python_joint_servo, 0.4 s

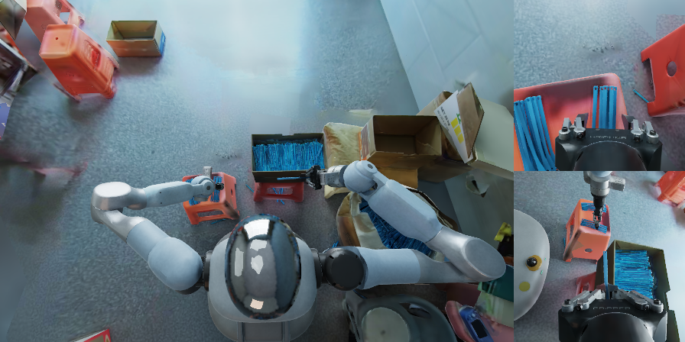R joints -144 -1 108 132 29 -22 -48, 333 -162 650, 23 51 -83, 95 6 31, 6. L joints -14 -37 92 -104 -119 11 -42, 388 231 340, 26 -3 -96, -12 -99 0, 58. Camera 46 3 1677, 30 1 -95, -2 -100 -1
right.servo_j([-2.509, -0.010, 1.894, 2.309, 0.499, -0.389, -0.832])
right.gripper.move(0.006)
left.servo_j([-0.247, -0.649, 1.607, -1.816, -2.071, 0.196, -0.732])
left.gripper.move(0.058)

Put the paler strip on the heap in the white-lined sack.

right.servo_j([-2.509, 0.046, 1.901, 2.266, 0.514, -0.371, -0.867])
right.gripper.move(0.000)
left.servo_j([-0.245, -0.646, 1.608, -1.815, -2.068, 0.197, -0.730])
left.gripper.move(0.060)
